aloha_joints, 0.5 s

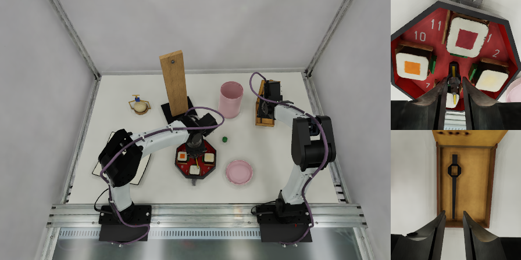R joints 4 107 66 -12 7 8, 439 -286 57, 62 -9 -78, -13 -99 1, 21. L joints -51 107 78 -53 -12 -60, 231 30 75, 24 2 -97, 19 -98 2, 19. Camera -160 2 970, 49 3 -87, 0 -100 -3
[-0.889, 1.866, 1.364, -0.925, -0.215, -1.055, 0.22, 0.070, 1.873, 1.157, -0.208, 0.122, 0.143, 0.24]

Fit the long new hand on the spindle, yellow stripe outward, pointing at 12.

[-0.894, 1.888, 1.394, -1.009, -0.248, -1.333, 0.00, 0.070, 1.873, 1.157, -0.208, 0.122, 0.143, 0.24]
